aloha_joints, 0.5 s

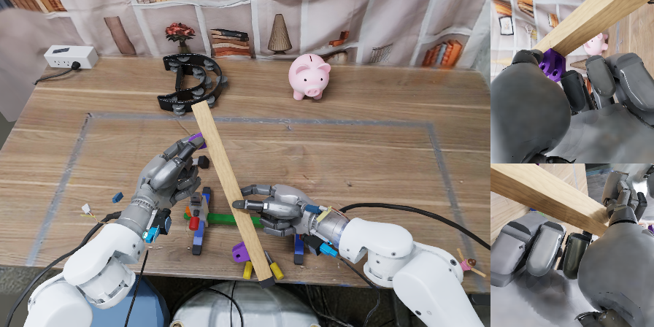R joints -69 -36 -9 -133 47 -45 10, 397 24 189, -14 99 3, -63 -12 76, 26, tips -37 -147 233, -36 -183 234, -9 -140 134, 11 -142 126, 27 -153 114. L joints 81 25 3 -141 -56 28 27, 483 94 272, 51 -80 30, 64 12 -76, 26, tips -39 151 227, -39 186 228, -13 148 138, 9 151 137, 24 157 119. Camera 111 -3 786, 53 2 -85, 3 -100 0
[1.420, 0.431, 0.060, -2.456, -0.985, 0.488, 0.474, 0.28, -0.039, 0.151, 0.227, -0.039, 0.186, 0.228, -0.013, 0.148, 0.138, 0.009, 0.151, 0.137, 0.024, 0.157, 0.119, -1.201, -0.627, -0.162, -2.320, 0.812, -0.792, 0.177, 0.28, -0.037, -0.147, 0.233, -0.036, -0.183, 0.234, -0.009, -0.140, 0.134, 0.011, -0.142, 0.126, 0.027, -0.153, 0.114]

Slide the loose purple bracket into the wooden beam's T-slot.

[1.416, 0.431, 0.054, -2.455, -0.993, 0.496, 0.472, 0.43, -0.042, 0.145, 0.229, -0.041, 0.192, 0.229, -0.013, 0.148, 0.138, 0.009, 0.151, 0.137, 0.024, 0.157, 0.119, -1.201, -0.627, -0.160, -2.320, 0.812, -0.789, 0.174, 0.00, -0.037, -0.147, 0.233, -0.036, -0.183, 0.234, -0.009, -0.140, 0.134, 0.011, -0.142, 0.126, 0.027, -0.153, 0.114]
